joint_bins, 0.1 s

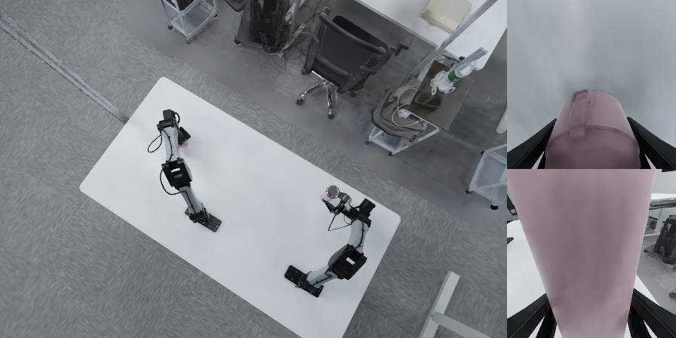R joints -6 121 81 -34 -83 -70, 422 -185 138, 13 99 -11, 99 -14 -6, 62. L joints 48 125 108 -75 0 -27, 278 616 71, -3 -3 -100, 97 -26 -2, 62. Camera 113 72 1493, 17 10 -98, 52 -85 1

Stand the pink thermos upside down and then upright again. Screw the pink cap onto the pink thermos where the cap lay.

128 127 127 132 128 131 56 128 128 128 128 128 128 54
